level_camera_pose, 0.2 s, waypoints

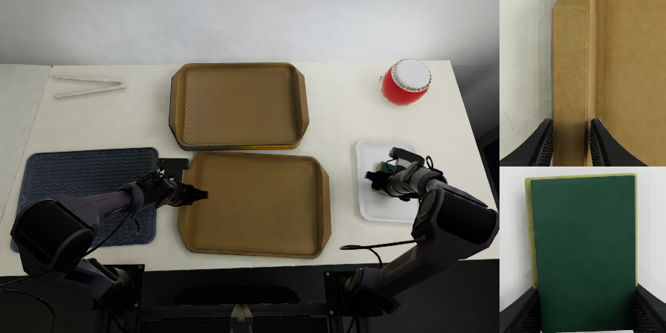R 429 911 290, 9 97 21, 92 0 -40, 56. L -165 903 260, 11 97 24, 99 -10 -5, 27. Camera 942, 2 93 36, 100 -2 0
R607728323509597521592500460056 L459726315511597524599490495027

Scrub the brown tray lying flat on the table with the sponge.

R606722323509597522593500464015 L459726315511597524599490495000
